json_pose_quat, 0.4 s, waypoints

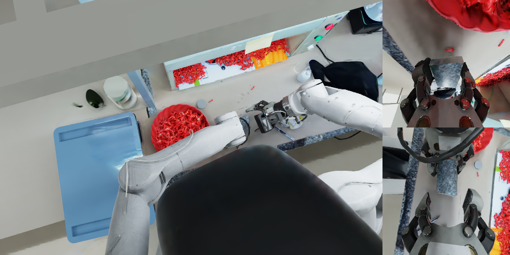R 281 -282 112, 10 70 -71, 99 2 16, 82. L 288 -199 56, 9 -21 -97, 100 -2 10, 68. Camera 192 16 1040, 17 -7 -98, -39 -92 0
{"right": {"position": [0.281, -0.282, 0.112], "rotation": [0.216, -0.626, -0.679, -0.316], "gripper": 0.082}, "left": {"position": [0.288, -0.199, 0.056], "rotation": [0.106, 0.713, 0.692, -0.040], "gripper": 0.068}}

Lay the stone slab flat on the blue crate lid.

{"right": {"position": [0.282, -0.286, 0.115], "rotation": [0.214, -0.626, -0.680, -0.316]}, "left": {"position": [0.286, -0.200, 0.094], "rotation": [0.107, 0.721, 0.684, -0.039], "gripper": 0.026}}
